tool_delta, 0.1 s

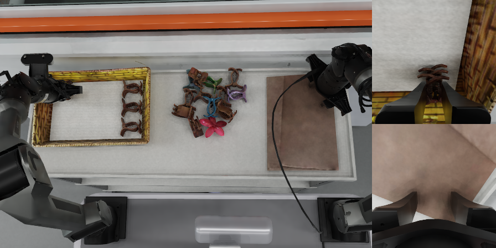R 265 906 311, -2 100 4, -45 -4 89, 51. L -423 887 335, -2 94 35, -100 -2 0, 19. Camera 846, -9 96 25, 100 9 0

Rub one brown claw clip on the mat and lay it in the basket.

R502490501504501497499 L501499501500501500515
